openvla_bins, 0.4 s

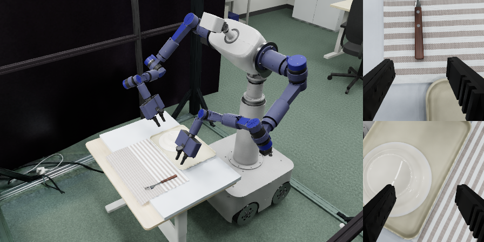R -119 8 1968, 45 85 29, -47 50 -73, 50. L -9 210 1815, -41 87 27, -54 -47 70, 40. Camera 1302, 0 -83 -56

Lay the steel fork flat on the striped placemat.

128 128 128 128 128 128 156 128 127 127 127 131 129 125
